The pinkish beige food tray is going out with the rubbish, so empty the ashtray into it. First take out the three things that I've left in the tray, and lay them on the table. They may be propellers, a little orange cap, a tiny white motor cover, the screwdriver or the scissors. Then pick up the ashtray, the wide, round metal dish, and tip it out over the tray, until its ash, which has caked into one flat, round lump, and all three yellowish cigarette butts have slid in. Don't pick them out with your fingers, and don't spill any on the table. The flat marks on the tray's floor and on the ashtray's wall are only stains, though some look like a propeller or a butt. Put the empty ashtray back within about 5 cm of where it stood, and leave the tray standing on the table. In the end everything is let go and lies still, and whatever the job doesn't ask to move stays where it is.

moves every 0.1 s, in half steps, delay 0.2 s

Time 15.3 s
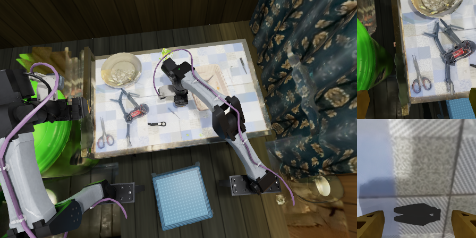C572 R497718347497600505486495599061 L408644308497587548600502503093

R509506488493498496500
R509506488493498496500
R509506488493498496500
R507506489495498497500
R504504493
R501504496
hold
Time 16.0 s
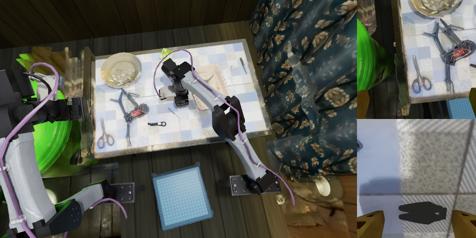C572 R498719346498600503485497599061 L408644308497587548600502503093

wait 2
R497470503503500505500
R494440507510500508500
R495398515517500514500
R494356525526498520500
R495360523524498520500
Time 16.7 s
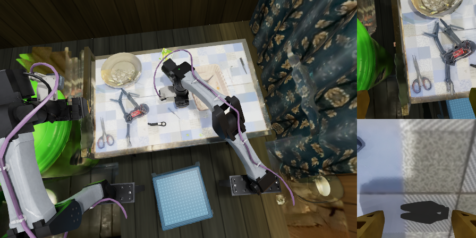C572 R498719346499600503485497599061 L408644308497587548600502503093

R517366535525494518500
R541390546522492513500
R558408554521490509500
R569424556519488506500
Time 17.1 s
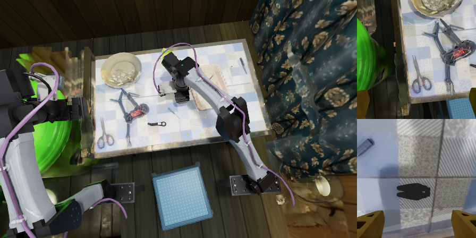C572 R498707348493599510482489598061 L408644308497587548600502503093

R572430555520484504500
R568434552518482502500
R568438554520482500468
R569440556520480500468
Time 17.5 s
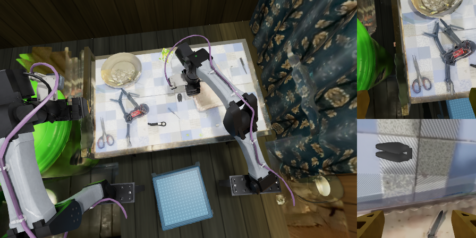C572 R509704355493599512479487597061 L408644308497587548600502503093

R569440558520480500482
R567456558518482500500
R558468552516484500500
R548482543513484499500
